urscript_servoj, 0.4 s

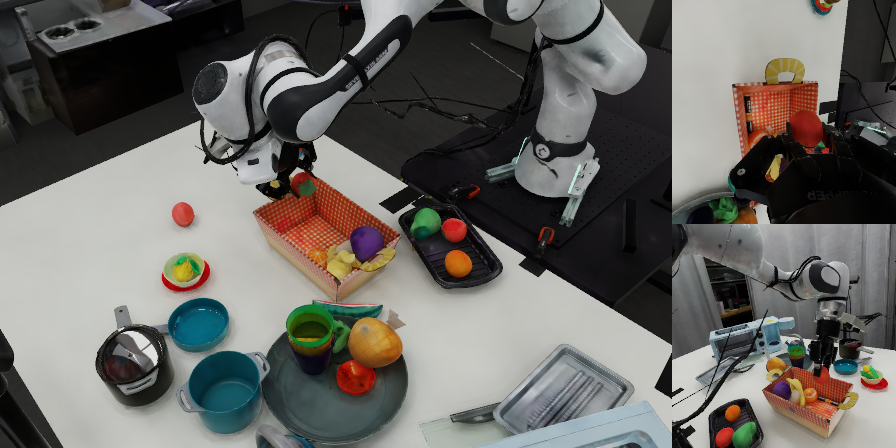R joints -19 43 1 -74 -12 89 -106, 556 -240 170, -52 -4 -86, -86 0 52, 46. Camera 1099 473 878, -49 -55 -67, -75 66 1
servoj([-0.3324, 0.7482, 0.0204, -1.2995, -0.2023, 1.5480, -1.8415])
rq_move(120)

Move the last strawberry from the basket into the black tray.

servoj([-0.3318, 0.6597, 0.0253, -1.4559, -0.1817, 1.6298, -1.7816])
rq_move(237)
